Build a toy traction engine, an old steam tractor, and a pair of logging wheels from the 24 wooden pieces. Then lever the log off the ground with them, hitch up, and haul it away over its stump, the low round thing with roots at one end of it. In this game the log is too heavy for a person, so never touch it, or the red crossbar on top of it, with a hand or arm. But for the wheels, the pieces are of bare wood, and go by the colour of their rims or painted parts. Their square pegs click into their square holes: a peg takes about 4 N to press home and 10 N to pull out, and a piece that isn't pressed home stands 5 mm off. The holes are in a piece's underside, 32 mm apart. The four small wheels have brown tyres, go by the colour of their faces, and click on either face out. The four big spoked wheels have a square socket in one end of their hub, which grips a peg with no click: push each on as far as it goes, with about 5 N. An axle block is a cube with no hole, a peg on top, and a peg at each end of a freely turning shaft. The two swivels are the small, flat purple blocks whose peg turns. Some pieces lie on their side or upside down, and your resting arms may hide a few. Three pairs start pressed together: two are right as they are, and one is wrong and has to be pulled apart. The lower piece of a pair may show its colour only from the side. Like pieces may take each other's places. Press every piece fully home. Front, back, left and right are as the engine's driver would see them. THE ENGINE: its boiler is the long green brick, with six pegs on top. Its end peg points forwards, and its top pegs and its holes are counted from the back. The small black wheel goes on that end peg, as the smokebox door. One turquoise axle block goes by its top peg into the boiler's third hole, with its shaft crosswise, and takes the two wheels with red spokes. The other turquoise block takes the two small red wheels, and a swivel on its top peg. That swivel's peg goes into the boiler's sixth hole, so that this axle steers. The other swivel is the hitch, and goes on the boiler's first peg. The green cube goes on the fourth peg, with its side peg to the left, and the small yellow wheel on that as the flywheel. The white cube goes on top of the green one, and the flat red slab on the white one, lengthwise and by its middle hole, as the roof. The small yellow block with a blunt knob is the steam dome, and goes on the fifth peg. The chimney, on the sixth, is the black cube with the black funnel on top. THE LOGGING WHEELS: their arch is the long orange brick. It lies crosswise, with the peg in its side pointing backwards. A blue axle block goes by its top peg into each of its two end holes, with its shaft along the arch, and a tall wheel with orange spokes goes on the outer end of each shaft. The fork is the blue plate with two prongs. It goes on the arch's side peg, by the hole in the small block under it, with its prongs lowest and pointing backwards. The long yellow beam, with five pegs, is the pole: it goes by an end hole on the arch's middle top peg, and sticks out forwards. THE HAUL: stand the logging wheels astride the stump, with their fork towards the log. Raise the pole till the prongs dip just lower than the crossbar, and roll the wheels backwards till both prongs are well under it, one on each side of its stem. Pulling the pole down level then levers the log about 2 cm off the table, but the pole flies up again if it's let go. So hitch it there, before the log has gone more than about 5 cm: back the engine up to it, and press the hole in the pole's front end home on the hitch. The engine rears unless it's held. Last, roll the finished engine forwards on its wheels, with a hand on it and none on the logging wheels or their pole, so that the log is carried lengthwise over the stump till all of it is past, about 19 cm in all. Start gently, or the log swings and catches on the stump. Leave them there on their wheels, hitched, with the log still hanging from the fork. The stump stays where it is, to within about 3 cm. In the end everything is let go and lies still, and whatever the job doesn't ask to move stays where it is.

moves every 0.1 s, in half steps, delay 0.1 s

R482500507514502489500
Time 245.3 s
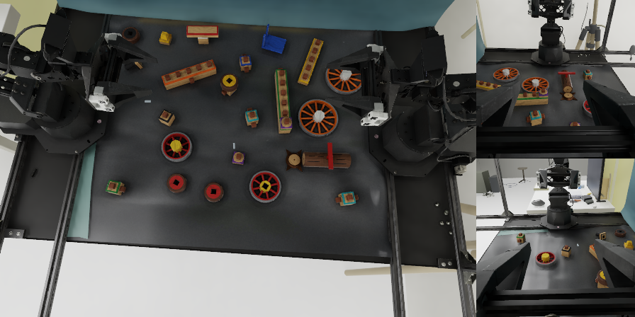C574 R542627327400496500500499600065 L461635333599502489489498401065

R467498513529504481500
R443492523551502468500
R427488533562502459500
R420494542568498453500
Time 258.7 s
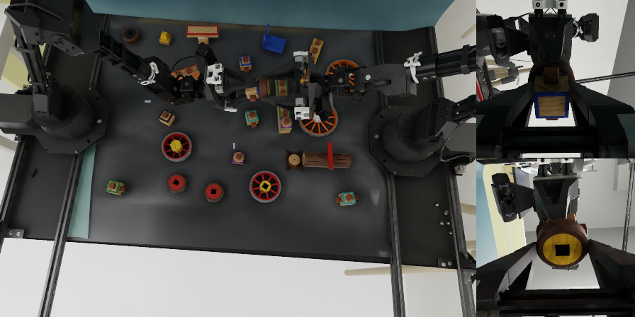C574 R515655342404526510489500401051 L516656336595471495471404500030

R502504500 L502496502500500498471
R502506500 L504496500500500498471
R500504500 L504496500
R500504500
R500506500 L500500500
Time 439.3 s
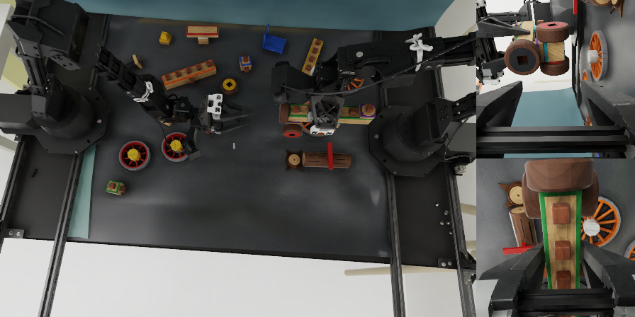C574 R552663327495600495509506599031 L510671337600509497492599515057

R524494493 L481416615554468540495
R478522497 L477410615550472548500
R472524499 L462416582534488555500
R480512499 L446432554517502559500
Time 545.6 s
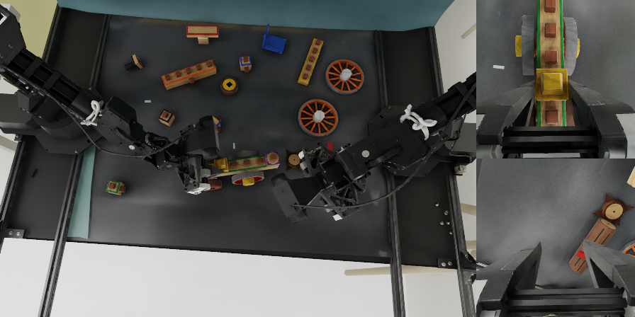C574 R548667283501600494458506590043 L490681299566575497510488401030

L482538497500500510490
L482530497500500510490
L482522497500500510490
L482516499500498510490
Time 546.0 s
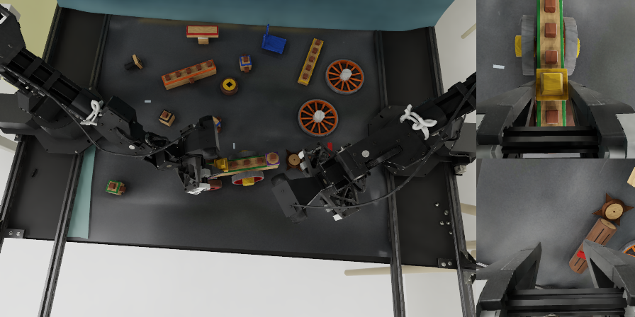C574 R548667283501600494458506590043 L489681299565576497510488401030

L482510499500498508490
L486502499500500506490
L490494498
L494496498
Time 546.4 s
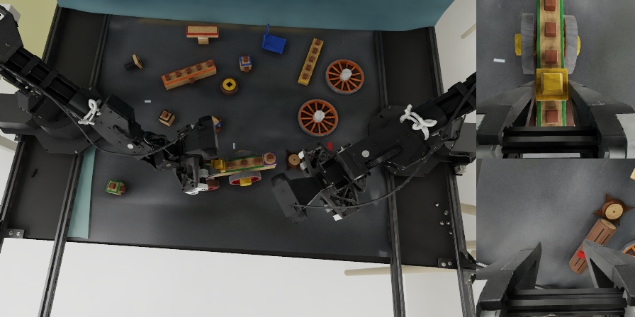C574 R548667283501600494458506590043 L487681299563578498510489401030

L498498498
L500496498
hold
hold
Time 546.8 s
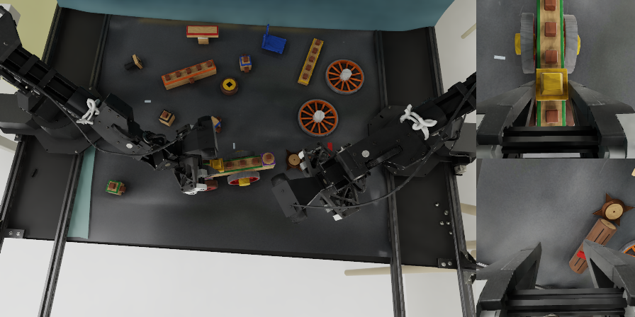C574 R548667283501600494458506590043 L487681299562578498511489401030

hold
L502496498
hold
L504472502500498500490
L506448508500494500490
L538456544498470502490
L566482581496446506490
L581526619498428508490
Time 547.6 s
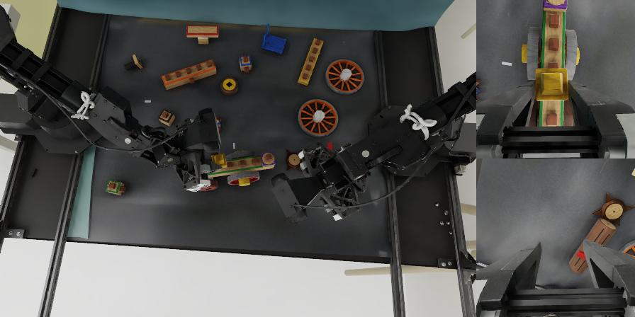C574 R548667283501600494458506590043 L492673303561579505524488404030

L582556635500422506490
L572572639502424504490
L564576639504428502490
L549584620506440500490
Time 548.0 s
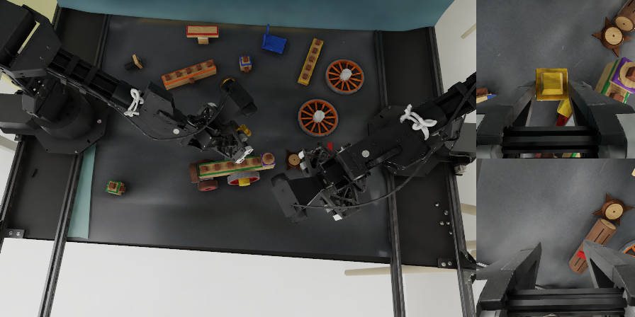C574 R548667283501600494458506590043 L505683324551580532565488425030

L534592601506452500490
L519584559504474500490
L507576530502490500490
L503546514
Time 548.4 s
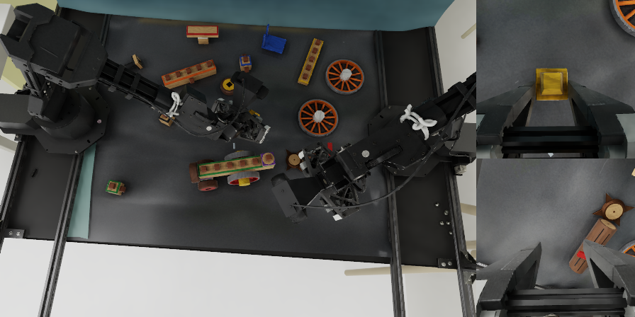C574 R548667283501600494458506590043 L510697335544579543579488440030

L498526510
L494514510
L493514512
L492512510
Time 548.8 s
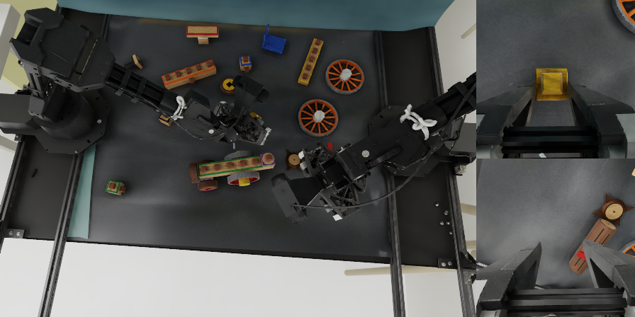C574 R548667283501600494458506590043 L511698335545578542578488439030

L492512510
L492512510
L494506506
L498504504
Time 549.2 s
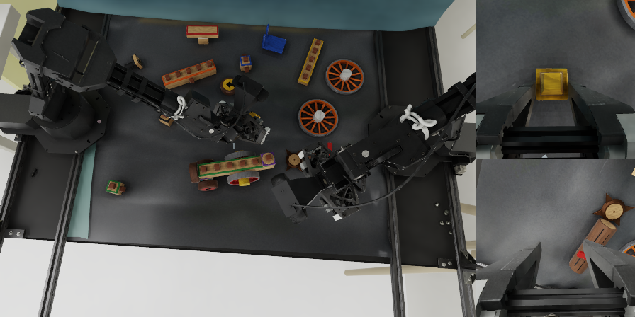C574 R548667283501600494458506590043 L510700336544579543579489440030

hold
hold
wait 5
L500516496504500500490
L498530494508500500490
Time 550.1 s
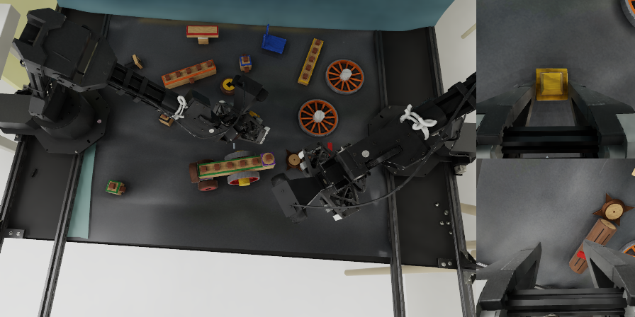C574 R548667283501600494458506590043 L510701337544578544580489440030

L498524494506500500490
L500508492
L502498490502504500514
L500500490502502500514
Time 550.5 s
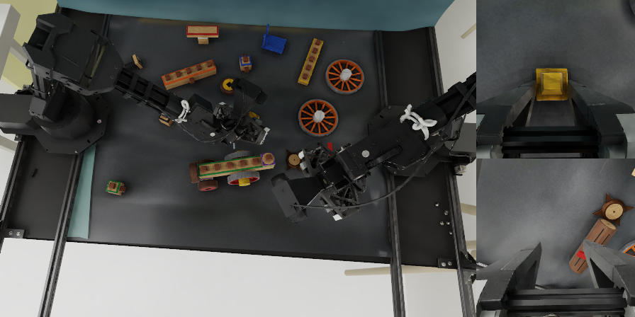C574 R548667283501600494458506590043 L510704338544577546580490441031

L499500488500502500512
L500500490
L499498488
L499500488
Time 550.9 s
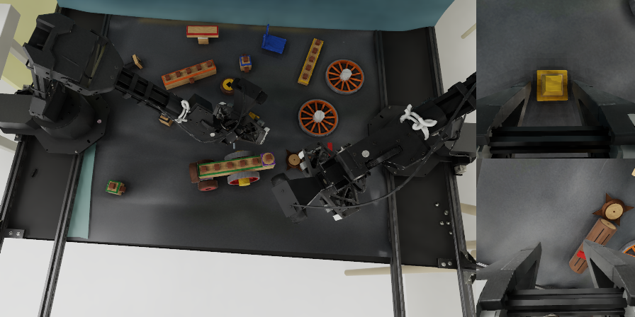C574 R548667283501600494458506590043 L511704338544577546580490441042

L500498490
L500498492
L500498496
L489478486
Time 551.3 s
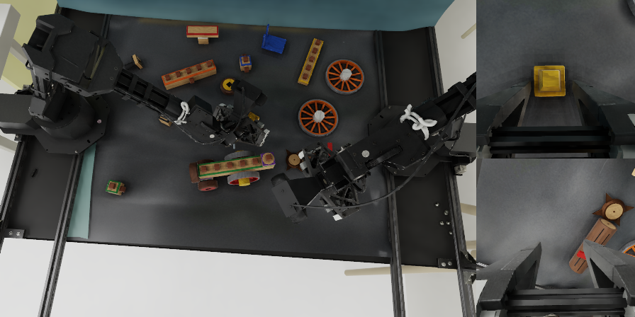C574 R548667283501600494458506590043 L510704337544577546580490440042

L481458477
L477440473494486496500
L477430479486470491500
L484442503475448489513
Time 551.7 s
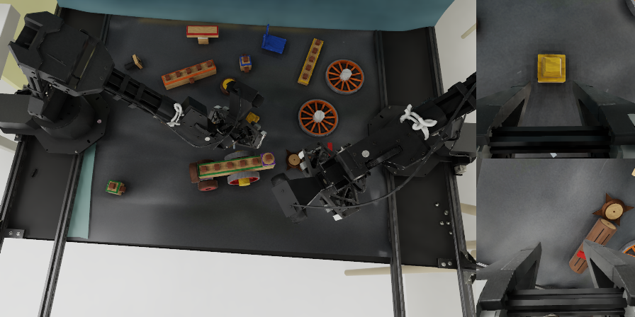C574 R548667283501600494458506590043 L506698333540579547584489447042

L499454518467432485513
L507464528463424486507
L510470536461420486500
L509478532460420490500
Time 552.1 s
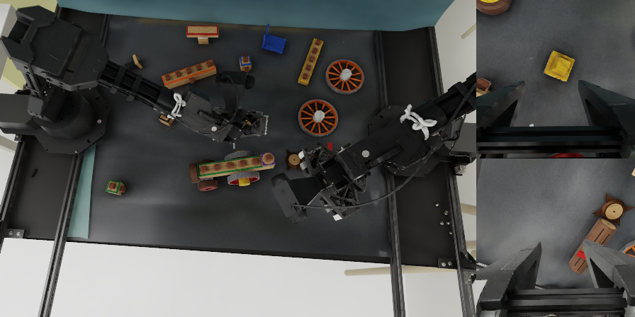C574 R548667283501600494458506590043 L507691333527585545596475490054

L509484526460422492500
L513482517458424494500
L515478511458424494500
L518476509456424496500
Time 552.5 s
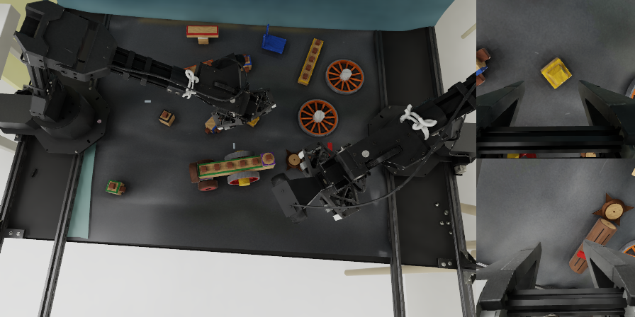C574 R548667283501600494458506590043 L510688335512594531588476541054

L520470503454426498500
L522490501456434498500
L522512501460444500500
L516536503474466499500
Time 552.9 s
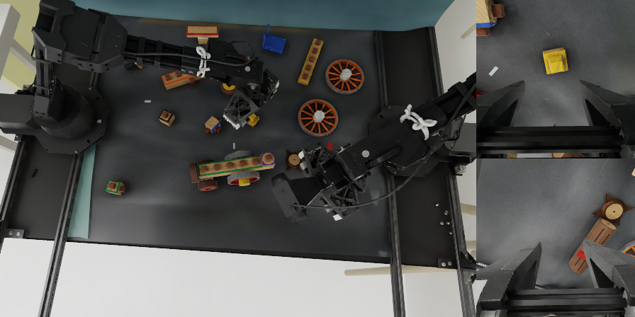C574 R548667283501600494458506590043 L514685334503600509563491577054

L510548506488482499500
L508532506496492498500
L502518506
L500506506
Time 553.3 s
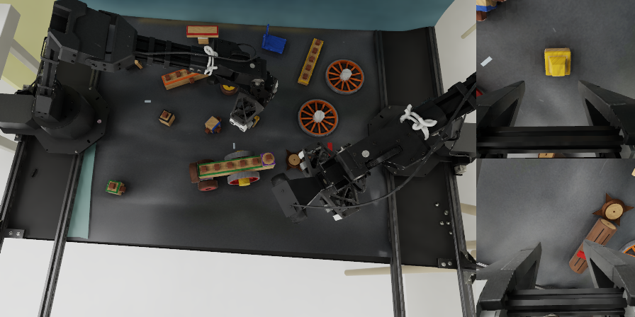C574 R548667283501600494458506590043 L515691334503600505558495581054

L500502506
L498502508
L498502508
L500502506
L500500506
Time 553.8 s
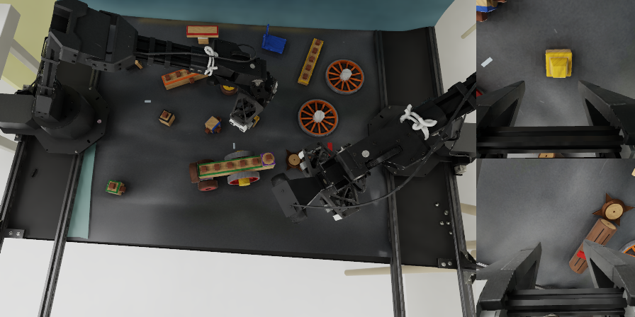C574 R548667283501600494458506590043 L515691334503600504557495582054

L500500504
hold
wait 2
L498524504
L497548512500500502500
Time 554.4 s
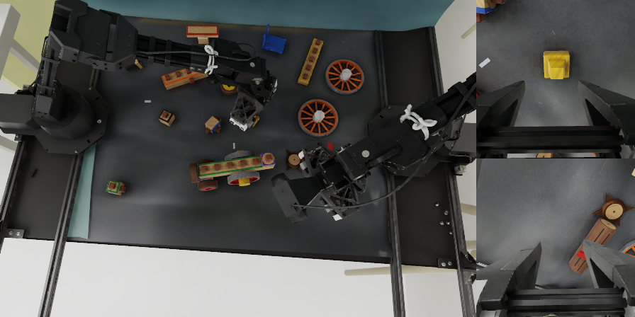C574 R548667283501600494458506590043 L515692335503600504557495582054

L496556510
L498552508
L500540504
L500532502
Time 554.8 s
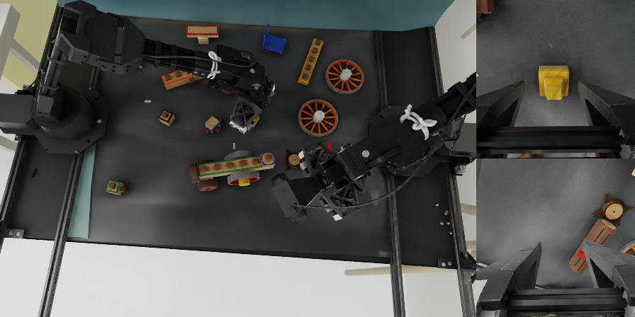C574 R548667283501600494458506590043 L515701336502600504556496583054

L500518500
L498510498
L498504500
hold
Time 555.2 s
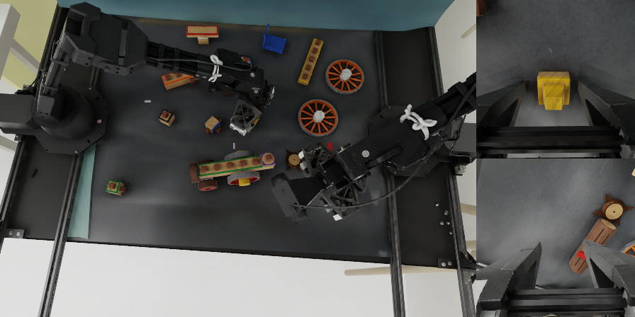C574 R548667283501600494458506590043 L515703336502600504556496583054

L500502500500502502460
L500500500500502502460
L502500500500502500460
L502500500500500500471
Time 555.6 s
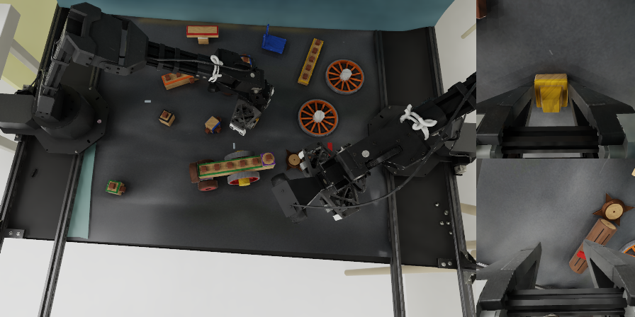C574 R548667283501600494458506590043 L514704336502600504557496582030

L502500498500500500471
L502500500500500500471
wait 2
L504494500500500498490
L506490502
L506464498500502496490
L504442494
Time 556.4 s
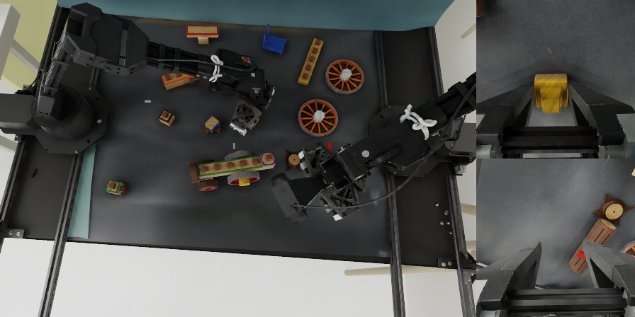C574 R548667283501600494458506590043 L515703336501600504557496582030

L497412466500518496490
L491384442500532494490
L478378409500548494490
L469380383500558494490
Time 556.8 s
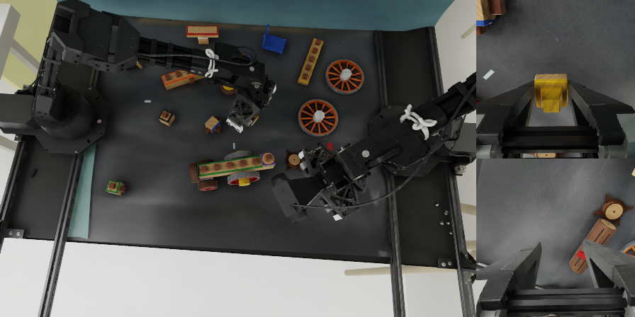C574 R548667283501600494458506590043 L512690330501600504569497573030

L455388378500562494490
L443396382500564496490
L429406391500566498490
L421414393500566498490
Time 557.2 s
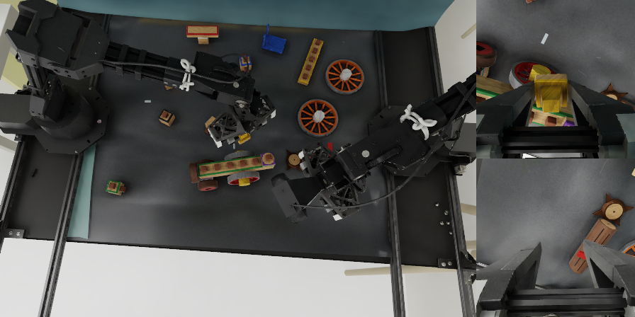C574 R548667283501600494458506590043 L502673309504600502592496540030

L428456411500552498490
L439496429500540498490
L458528456500522498490
L475538475500510498490
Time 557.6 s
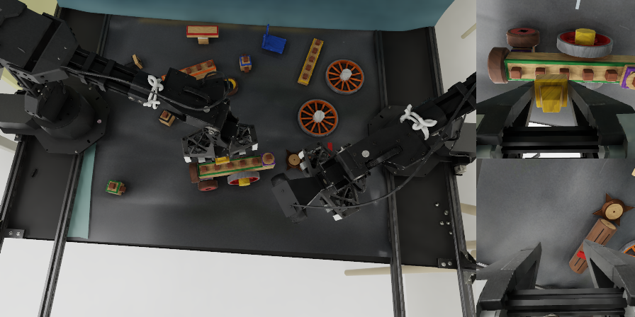C574 R548667283501600494458506590043 L490671296504600501599496515030

L488526491
L492508492
L494500494
L494498494
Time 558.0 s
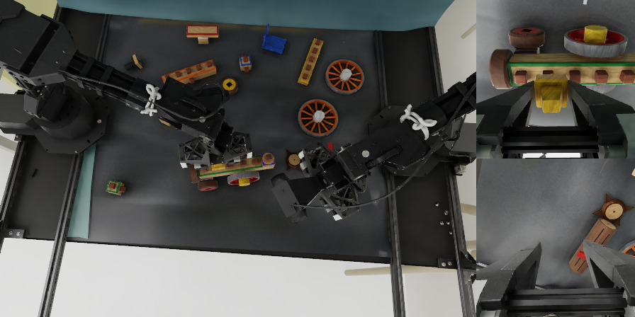C574 R548667283501600494458506590043 L490674295504600501599496514030

L494498494
L494498494
L496496496
L496494498
L498496500
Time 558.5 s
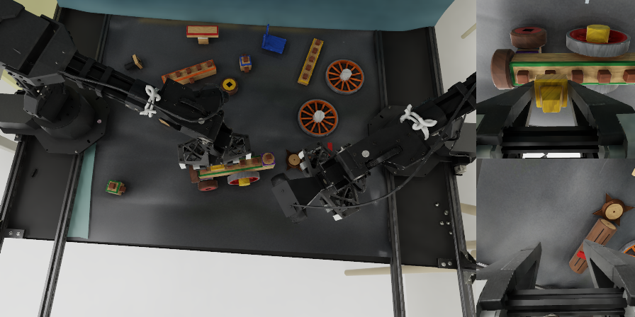C574 R548667283501600494458506590043 L489674295504600501599496513030

hold
hold
hold
R519500471500488500500 L502494500500516500490
R535500442500476500500 L504490500500532498490
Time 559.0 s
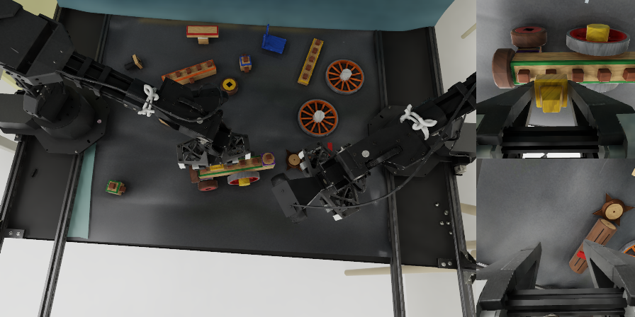C574 R548667283501600494457506590043 L489674295505600501599495511030

R566500405500460500500 L506484502500556498490
R585500388500450500500 L508476502500570498490
R582500404500456500500 L510472504502578498490
R567500429500466500500 L512470503502578496490
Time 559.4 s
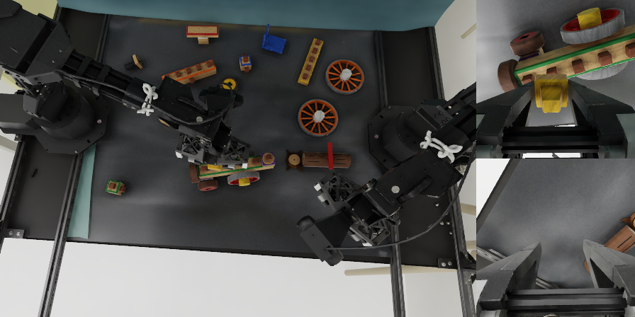C574 R561667265503600494434506575043 L487672296504600499595496469030

R534498464500482500500 L514470505500580496490
R511500487500494500500 L514468505500580496490
L512468507500580496490
L514468509500578496490
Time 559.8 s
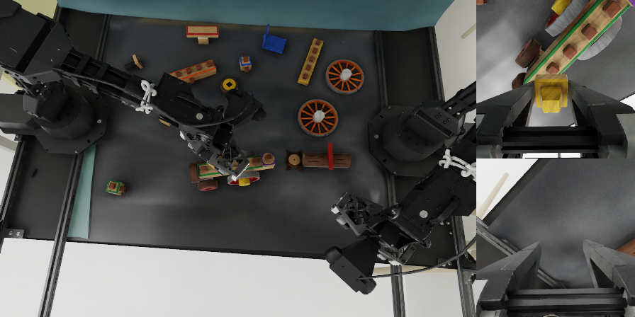C574 R566667261504600495429506570043 L486668297503600497566496425030

L514474509502578496490
L515478511502576496490
L510506506500562496490
L506532500500546496490
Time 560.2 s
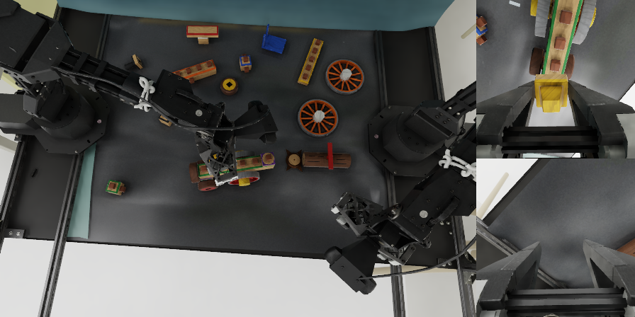C574 R566667261504600495429506570043 L486666299502600496523496403030

L500550498500524498490
L496558494500510500490
L496542494
L498528496
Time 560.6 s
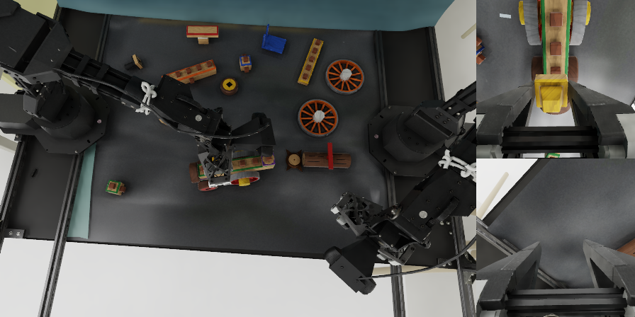C574 R566667261504600495429506570043 L485673300503600495514495401030

L500516498
L502514500
L502512500
L502510498
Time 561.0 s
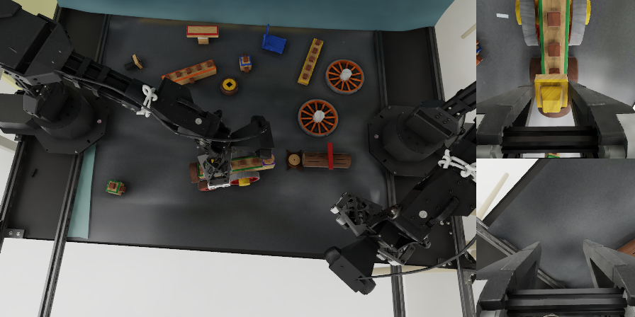C574 R566667261503600495429506570043 L485674299503600496513495401030

L502504500
hold
hold
hold
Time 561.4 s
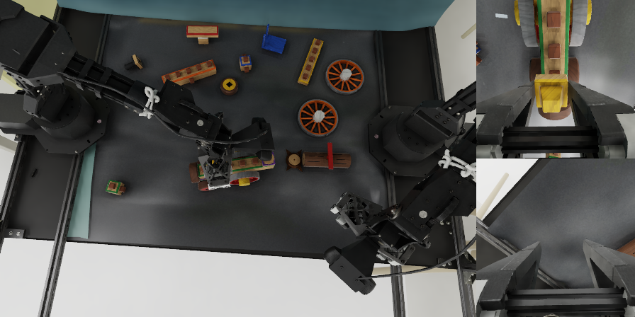C574 R566667261503600495429506570043 L485675299502600496513496401030

hold
L500500498
L500502496
L498506496
L498510496
L498512498
L496514500
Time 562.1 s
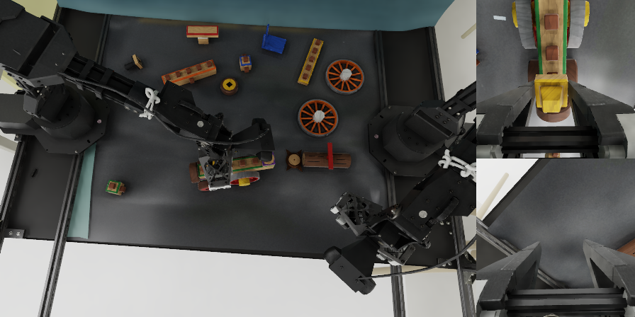C574 R566667261503600495429506570043 L486676299503600495513495401030

L496510500
L494508500
L494506500
L496504500
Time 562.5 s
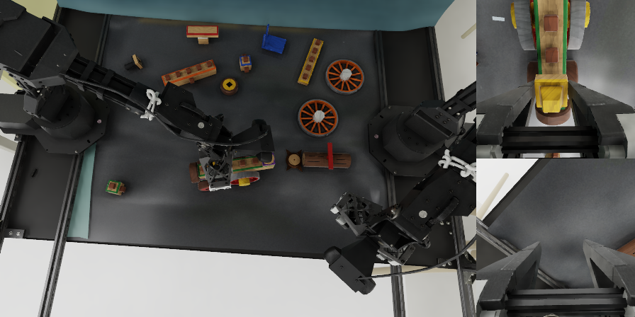C574 R566667261503600495429506570043 L485677299503600495513495401030

L496504500
hold
hold
hold
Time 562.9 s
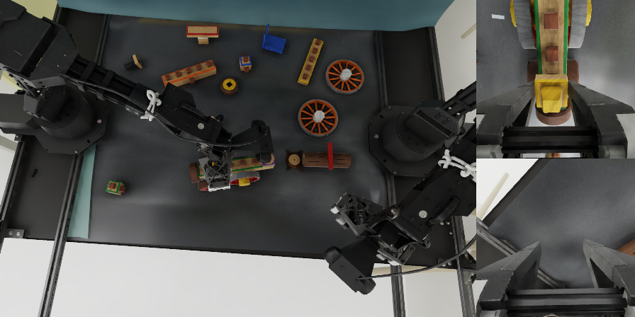C574 R566667261503600495429506570043 L485677299502600496513495401030

hold
L500500500
L500502498
L500504498
L502506500
L500506500
L500506502
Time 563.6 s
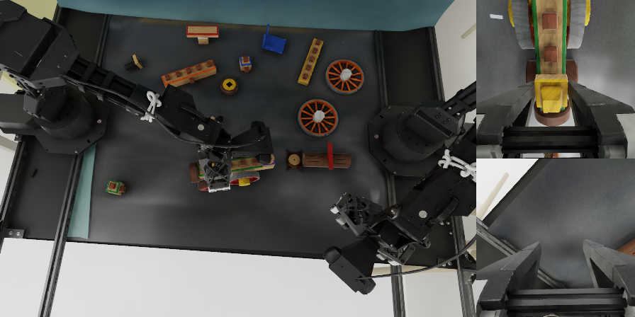C574 R566667261503600495429506570043 L485678299502600496513495401030

hold
L502504502
L502504502
L500508502
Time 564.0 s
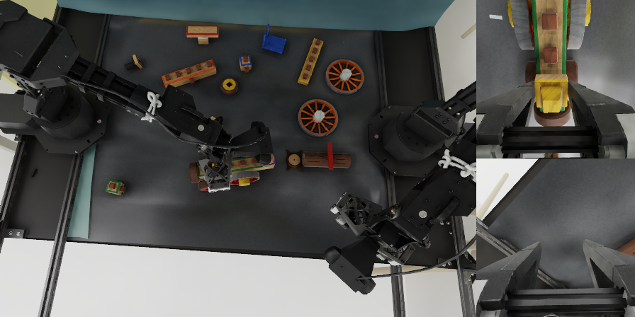C574 R566667261503600495429506570043 L485679299503600495513495401030

L500510502
L502508500
L502506502
hold
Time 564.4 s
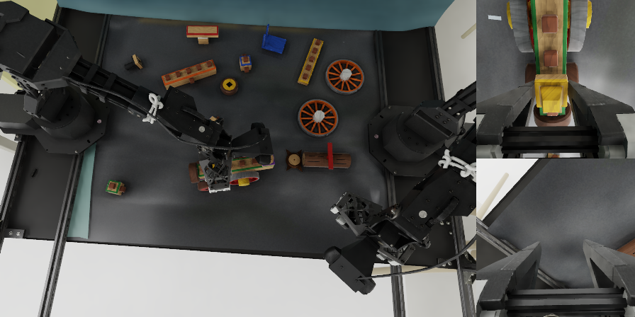C574 R566667261503600495429506570043 L485680299502600496513495401030

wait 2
L500508502
L500512500
L500516500
L498518500
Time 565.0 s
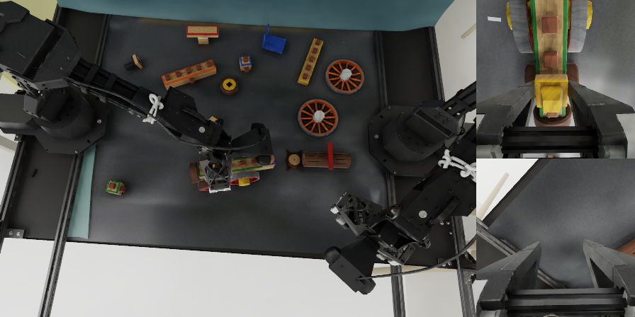C574 R566667261503600495429506570043 L485681299503600496513495401030

L498518500
L498520500
L496520500
L494518500
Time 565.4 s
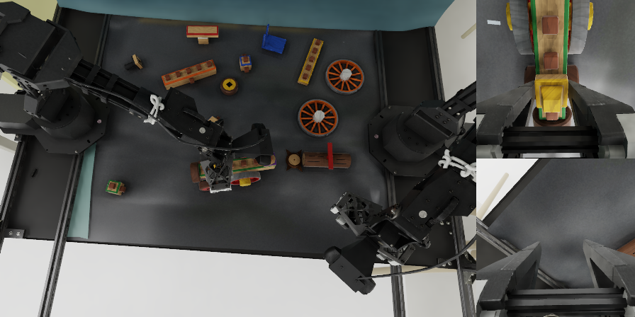C574 R566667261503600495429506570043 L486681299505600495512495401030

L494518500
L492518498
L492510498
L490502500500498506490
L492494500500498506490
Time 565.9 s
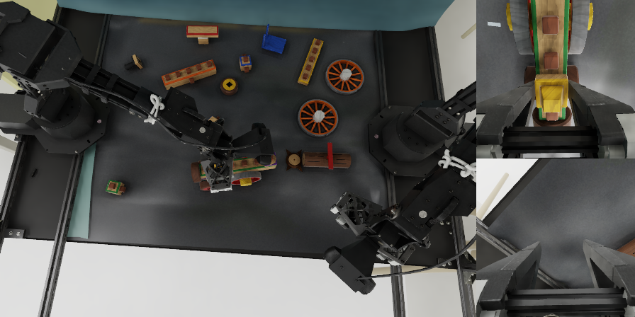C574 R566667261503600495429506570043 L486681299505600495513495401030

L492488500
L498488500
L502490498
L504490500
